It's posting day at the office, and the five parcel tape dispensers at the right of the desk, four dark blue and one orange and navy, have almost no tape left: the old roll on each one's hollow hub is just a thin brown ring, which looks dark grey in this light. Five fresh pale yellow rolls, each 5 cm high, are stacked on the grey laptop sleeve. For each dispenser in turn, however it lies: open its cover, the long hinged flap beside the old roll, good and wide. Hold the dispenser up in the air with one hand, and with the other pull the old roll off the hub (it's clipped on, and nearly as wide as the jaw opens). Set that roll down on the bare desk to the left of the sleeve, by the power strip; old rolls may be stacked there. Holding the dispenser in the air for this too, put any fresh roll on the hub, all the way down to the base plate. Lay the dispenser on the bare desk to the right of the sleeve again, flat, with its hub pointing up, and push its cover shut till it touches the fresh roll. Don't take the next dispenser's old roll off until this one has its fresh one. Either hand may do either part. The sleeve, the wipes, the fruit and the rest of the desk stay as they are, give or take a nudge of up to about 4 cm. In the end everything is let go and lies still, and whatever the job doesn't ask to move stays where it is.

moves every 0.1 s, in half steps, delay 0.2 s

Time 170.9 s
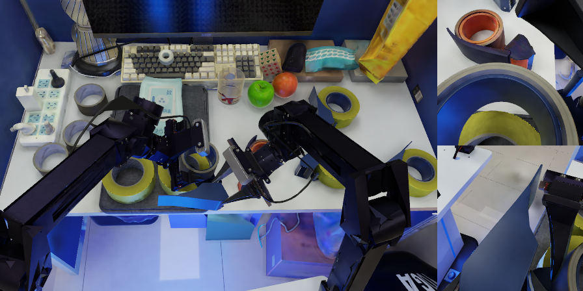C559 R511677322422544456449494586042 L502683345573567513514504401086

L503504495498502502460
L503504495498500502460
L503502495
L503498495
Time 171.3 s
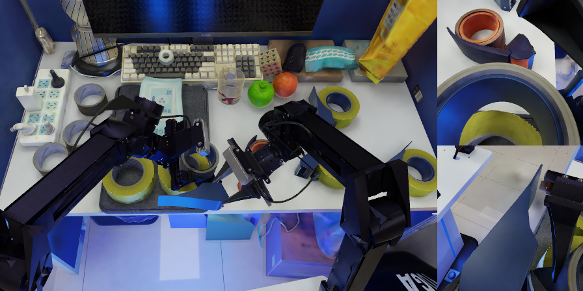C559 R511677322422544456449494586042 L502683345573567513514504401086

L503492496
L502486498
L504480499502502500490
L506474499
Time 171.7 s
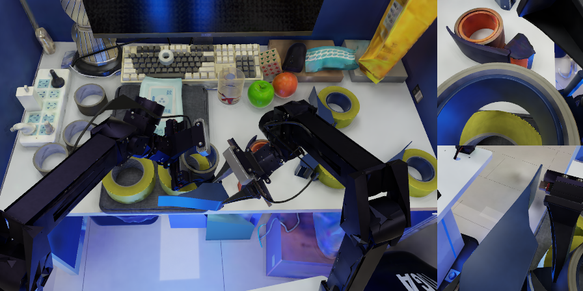C559 R511677322422544456449494586042 L501683345572569513514504401086

R502504500 L508468502
R502506498 L510462500503504496490
R505510497 L512454500505504495490
R505512497 L516446501506504493490
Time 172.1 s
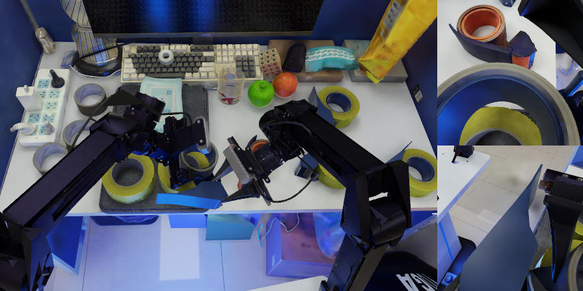C559 R510675323420542457450492586042 L501681345569571513514504401086

R507514497499498494490 L518436502506504491490
R507516495500498492490 L522428502508506489490
R507514495498498491490 L525422499509506487490
R507512495497498493490 L525420499509506487490
